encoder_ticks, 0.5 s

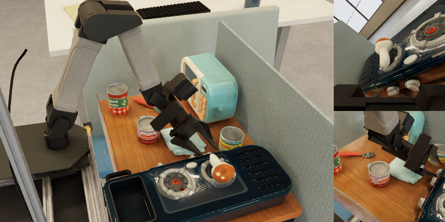R joints 1 116 43 23 65 94, 387 -127 32, 29 -90 -32, -74 1 -68, 40. Camera 52 -715 692, 26 74 -62, 95 -33 1
2063,3372,2536,2307,2791,3113,40

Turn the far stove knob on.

2060,3373,2532,2300,2792,3108,39
